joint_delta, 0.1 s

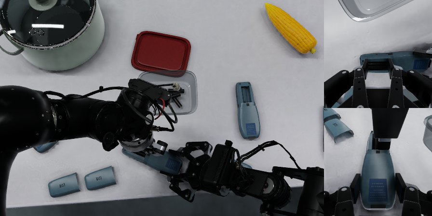R joints 39 -23 -5 84 -128 -7 -1, 282 2 19, 30 77 -57, 93 -36 0, 53. L joints -91 -4 36 -72 16 -29 32, 319 75 35, 0 0 -100, -37 -93 0, 41. Camera 147 11 877, 30 1 -95, 2 -100 -1

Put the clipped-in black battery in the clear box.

R500499500501501503496460 L475515492473494516508490
